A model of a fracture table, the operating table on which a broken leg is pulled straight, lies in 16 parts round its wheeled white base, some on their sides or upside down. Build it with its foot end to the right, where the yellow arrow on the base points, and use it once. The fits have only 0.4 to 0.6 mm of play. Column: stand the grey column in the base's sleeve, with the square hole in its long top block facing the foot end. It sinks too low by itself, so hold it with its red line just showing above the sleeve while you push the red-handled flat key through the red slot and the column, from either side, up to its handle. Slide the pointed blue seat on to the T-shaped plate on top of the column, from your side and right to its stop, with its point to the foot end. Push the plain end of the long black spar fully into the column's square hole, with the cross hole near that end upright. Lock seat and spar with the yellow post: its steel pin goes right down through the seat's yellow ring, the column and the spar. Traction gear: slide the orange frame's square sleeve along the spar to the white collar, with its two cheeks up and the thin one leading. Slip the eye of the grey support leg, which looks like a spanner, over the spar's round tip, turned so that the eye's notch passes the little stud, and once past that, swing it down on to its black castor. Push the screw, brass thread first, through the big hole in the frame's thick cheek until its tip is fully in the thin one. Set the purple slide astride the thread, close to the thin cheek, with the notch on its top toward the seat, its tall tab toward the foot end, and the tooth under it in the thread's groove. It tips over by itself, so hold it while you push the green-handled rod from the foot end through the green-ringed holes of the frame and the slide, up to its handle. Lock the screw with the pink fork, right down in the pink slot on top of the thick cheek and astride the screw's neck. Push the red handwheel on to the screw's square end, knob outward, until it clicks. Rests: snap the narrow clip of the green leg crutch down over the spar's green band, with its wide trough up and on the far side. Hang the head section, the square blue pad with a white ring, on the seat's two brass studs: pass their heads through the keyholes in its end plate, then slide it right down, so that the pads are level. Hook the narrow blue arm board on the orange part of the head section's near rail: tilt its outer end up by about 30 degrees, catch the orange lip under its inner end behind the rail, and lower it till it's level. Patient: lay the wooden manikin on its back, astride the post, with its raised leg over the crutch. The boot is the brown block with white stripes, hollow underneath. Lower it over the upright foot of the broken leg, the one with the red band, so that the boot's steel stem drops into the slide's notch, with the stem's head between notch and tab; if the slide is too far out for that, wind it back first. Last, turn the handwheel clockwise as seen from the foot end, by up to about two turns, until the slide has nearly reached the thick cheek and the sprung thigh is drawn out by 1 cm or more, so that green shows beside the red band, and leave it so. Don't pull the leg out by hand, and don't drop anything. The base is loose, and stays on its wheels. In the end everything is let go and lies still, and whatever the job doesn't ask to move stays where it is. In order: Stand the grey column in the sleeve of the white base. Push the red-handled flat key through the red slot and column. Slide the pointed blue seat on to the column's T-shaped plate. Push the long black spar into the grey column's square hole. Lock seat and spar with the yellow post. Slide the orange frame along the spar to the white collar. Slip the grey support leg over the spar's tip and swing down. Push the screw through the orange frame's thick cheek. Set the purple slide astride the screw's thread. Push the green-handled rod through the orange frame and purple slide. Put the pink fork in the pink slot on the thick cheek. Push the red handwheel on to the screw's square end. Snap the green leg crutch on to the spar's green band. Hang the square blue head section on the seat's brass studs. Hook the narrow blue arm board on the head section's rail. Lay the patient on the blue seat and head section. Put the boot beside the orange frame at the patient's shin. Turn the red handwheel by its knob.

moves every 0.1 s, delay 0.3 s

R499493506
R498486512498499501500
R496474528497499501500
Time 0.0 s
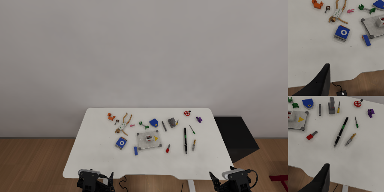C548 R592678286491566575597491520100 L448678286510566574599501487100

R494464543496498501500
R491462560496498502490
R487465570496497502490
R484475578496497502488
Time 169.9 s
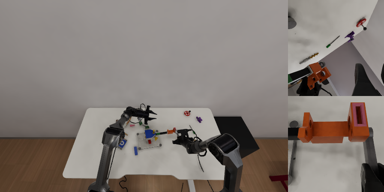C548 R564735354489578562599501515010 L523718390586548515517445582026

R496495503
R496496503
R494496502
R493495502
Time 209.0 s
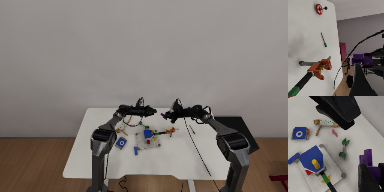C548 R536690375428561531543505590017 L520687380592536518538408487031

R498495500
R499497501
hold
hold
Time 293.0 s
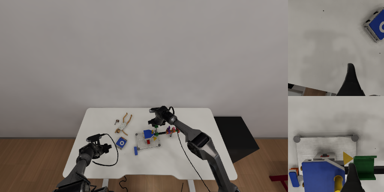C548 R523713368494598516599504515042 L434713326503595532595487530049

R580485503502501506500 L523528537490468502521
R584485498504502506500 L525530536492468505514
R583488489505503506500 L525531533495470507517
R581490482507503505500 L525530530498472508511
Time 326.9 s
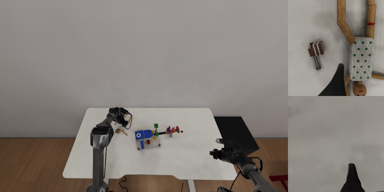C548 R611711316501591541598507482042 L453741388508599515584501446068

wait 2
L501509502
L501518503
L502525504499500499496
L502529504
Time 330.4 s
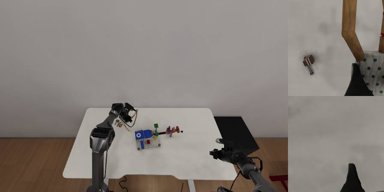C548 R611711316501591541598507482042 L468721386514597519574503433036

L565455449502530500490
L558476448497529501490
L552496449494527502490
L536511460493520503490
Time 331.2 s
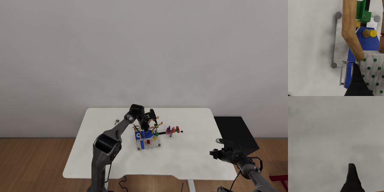C548 R611711316501591541598507482042 L504704359520598505524500403036

L504507501
L504503501
L504500501
L504499501
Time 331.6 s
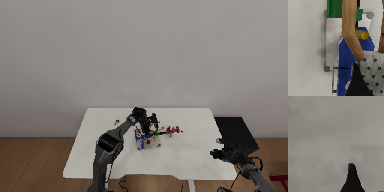C548 R611711316501591541598507482042 L505710355518598500520497402036

L504499501
L504499501
L503498501
L502498501
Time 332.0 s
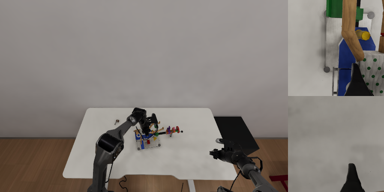C548 R611711316501591541598507482042 L505710355518598501520497402036

L501498501
hold
hold
L501503501
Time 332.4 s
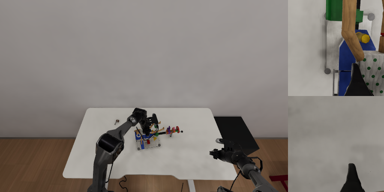C548 R611711316501591541598507482042 L506711355519598502519498402036

L502508502
L502514502
L502519501
L502522502
L502522503
L503518503
L504514502499499501490
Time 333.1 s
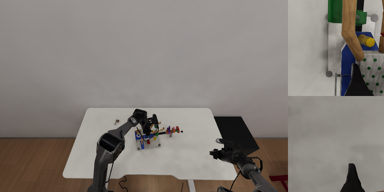C548 R611711316501591541598507482042 L507714356519598503519499402036

L503511500
L503509500
L501505501
L500503502
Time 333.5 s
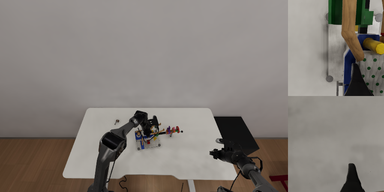C548 R611711316501591541598507482042 L507719357519598502518499402036

L501503502
L501503502
L500502502
L501502502
L501501501
L500501501
hold
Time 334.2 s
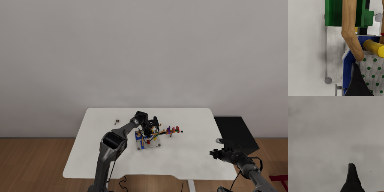C548 R611711316501591541598507482042 L508721357518598502518498402036

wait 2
L501500501
L500500501500500500516
L500499501500500500516
L500499500500500500514
hold
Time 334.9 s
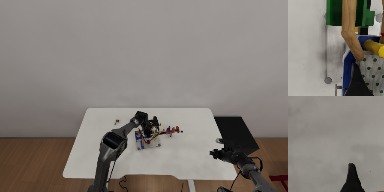C548 R611711316501591541598507482042 L508721357518598502519498402036

L499499498
L499499498
L499499498
L499499498
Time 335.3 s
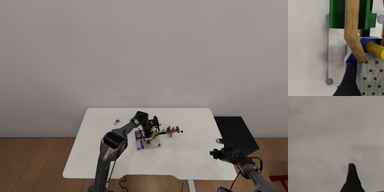C548 R611711316501591541598507482042 L508721357518598503519499402050

hold
L497488499
L496478500
L493469501501498500500
L489464504501495500500
L478470513502480501500
L469478522502467503500
L459484530503453503500
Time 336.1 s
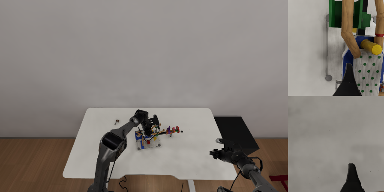C548 R611711316501591541598507482042 L508715357519598502520498402050

L453486534505447503500
L451484534507443501500
L451482536509442499500
L452483537511442497500
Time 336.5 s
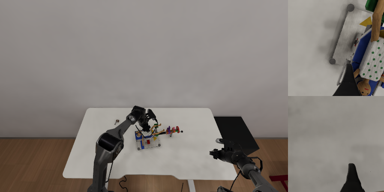C548 R611711316501591541598507482042 L500709363513599509553501415050

L452485536512443496500
L453497537512443495500
L452508537512443495500
L452527538511442496500
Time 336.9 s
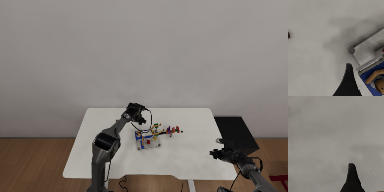C548 R611711316501591541598507482042 L485706373501598521593507464050

L451542536510442496500
L450552533511443496500
L448554531512444496500
L450551527514448497500
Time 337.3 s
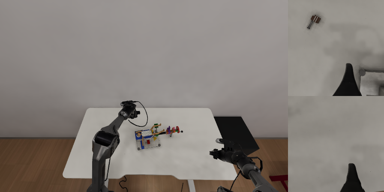C548 R611711316501591541598507482042 L471709384488595529596504529050

L453548524515452497500
L462540519512464498500
L470533516510475499500
L481523512506488500500
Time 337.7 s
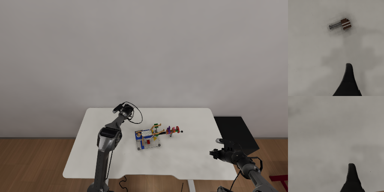C548 R611711316501591541598507482042 L455728392472592527561495579050

L487516510504496500500
L491511508
L492508507
L493504506
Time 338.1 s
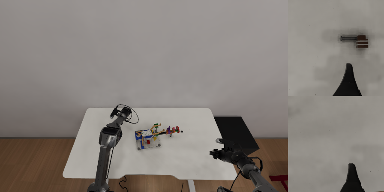C548 R611711316501591541598507482042 L447739395465590527536487592050

L493502504
L494501503
L494501503
L495501503
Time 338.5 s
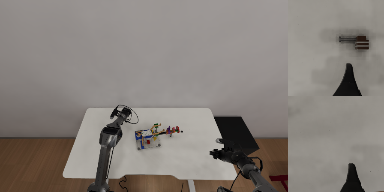C548 R611711316501591541598507482042 L447741397466590527536486592050

L495500503
L495501502
L497500501
hold
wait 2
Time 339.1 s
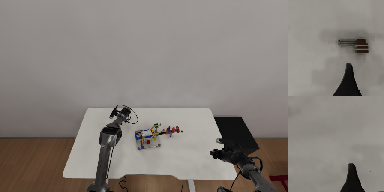C548 R611711316501591541598507482042 L446741397466590528536485592050

hold
L497509502
L493517505
L491523507499500501500
L489525508
L491519507500500501493
